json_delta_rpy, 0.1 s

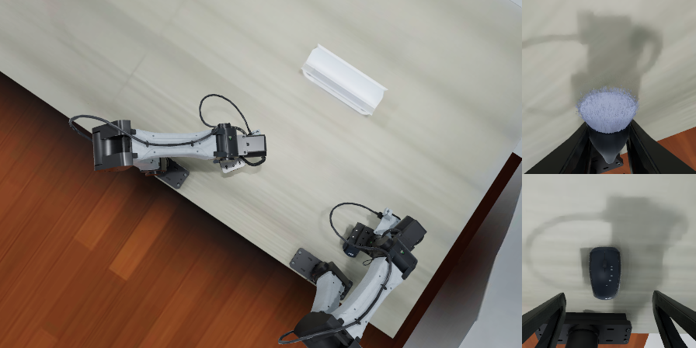R 163 -351 98, 2 -1 -100, 8 -100 1, 86. L 144 129 86, -4 4 -100, -57 -82 -1, 36. Camera 105 -10 1157, 4 3 -100, 56 -83 0

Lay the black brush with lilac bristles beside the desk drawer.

{"right": {"position": {"x": 0.2, "y": 0.4, "z": -0.6}, "rotation": {"roll": 0.1, "pitch": 0.2, "yaw": 0.0}, "grip": 0.88}, "left": {"position": {"x": 3.1, "y": 10.8, "z": -12.4}, "rotation": {"roll": 0.1, "pitch": 0.0, "yaw": -0.3}, "grip": 0.00}}
